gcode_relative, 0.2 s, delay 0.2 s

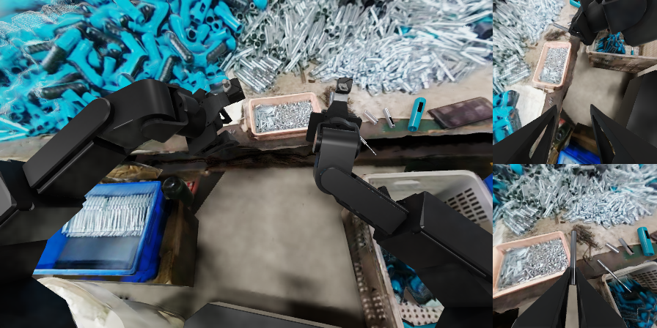R 644 -60 698, 85 -6 -53, -7 -100 0, 10. L 517 152 779, 41 -47 -78, -88 -44 -20, 51. Camera 243 41 1149, 48 15 -86, 17 -98 -8

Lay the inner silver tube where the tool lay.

T1 G91 G1 X-4.8 Y6.8 Z-0.3 A-3.9 B-2.2 C6.1 S0.0
T2 G91 G1 X7.9 Y-5.4 Z-0.1 A0.6 B0.0 C-2.7 S51.2
